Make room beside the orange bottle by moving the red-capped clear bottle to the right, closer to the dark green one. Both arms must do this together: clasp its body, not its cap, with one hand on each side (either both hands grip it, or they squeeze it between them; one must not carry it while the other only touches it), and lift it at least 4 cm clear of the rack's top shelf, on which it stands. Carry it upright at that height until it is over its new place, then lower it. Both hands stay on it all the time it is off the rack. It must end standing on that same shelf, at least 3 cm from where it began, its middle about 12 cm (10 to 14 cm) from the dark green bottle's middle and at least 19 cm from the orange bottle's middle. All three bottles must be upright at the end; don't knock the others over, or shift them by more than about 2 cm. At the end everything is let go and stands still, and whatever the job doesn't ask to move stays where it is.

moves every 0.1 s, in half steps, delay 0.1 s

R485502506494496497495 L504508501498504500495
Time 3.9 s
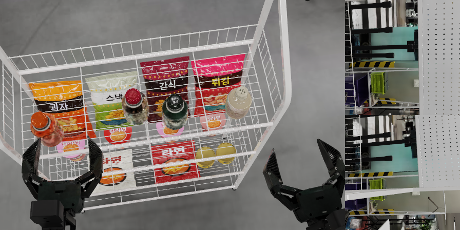C570 R559718322478503597597505522095e579706174 L442718325494505600600502506094e437719175

R468504511489492492495 L508518501498508500495
R446496517486488488495e573506536 L510532502496512501500e444490505
R431498523482484485500e589512559 L514540502495516503500e434488507
R447494514489486490500 L510526504497512504500
R449492516491488492500 L512528504496510499500
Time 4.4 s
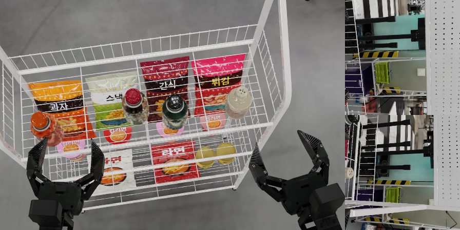C570 R549720325471517594595499530089e589708182 L445723325503507600600503496090e430718175

R438506520482486487500e543528582 L515534505496514501500
R440492520487486490500e542526586 L512534504496514501500e470494511
R440490520488484488500 L512532504496514501500e469496513
R434504521482484487500 L517536507496516501500
R441490523488486488500 L515532507496512501500
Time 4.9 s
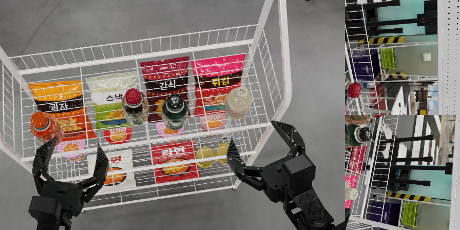C570 R535723329463535586591495541089e595714201 L448731326516510598599503484090e424717177

R440494522488486488500 L513532506496512501500
R433502523484484487500 L517536507496516501500
R441498523486486489500 L513534506496514501500
R443498525486486489500 L513532506496514501500
R435506526482484487500e457488635 L517534509496516501500
